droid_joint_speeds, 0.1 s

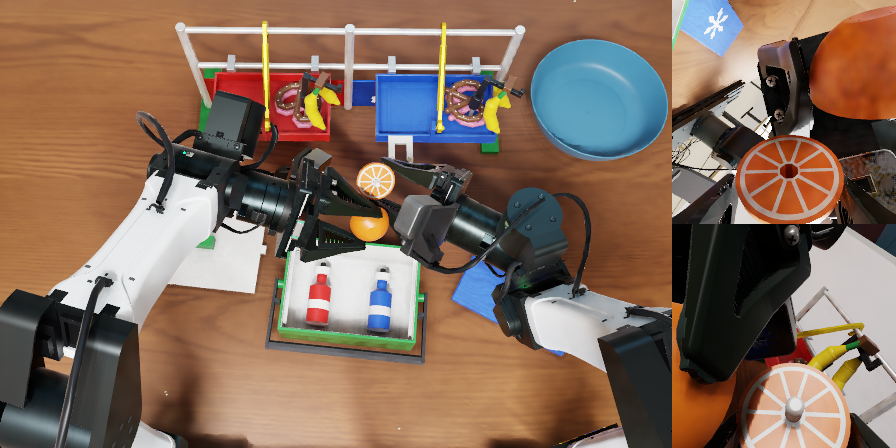R joints 21 94 27 62 -41 -42, 336 -18 183, 50 87 -6, 69 -35 63, 45. L joints -16 97 63 -39 74 -54, 275 7 199, -17 -95 -28, 51 -33 80, 45. Camera 28 32 901, 33 1 -94, 1 -100 -1

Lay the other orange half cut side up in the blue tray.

[-0.02, -0.26, 0.30, -0.81, 0.15, 0.41, 0.53, 0.15, 0.02, 0.17, -0.30, -0.18, 0.78, 0.53]
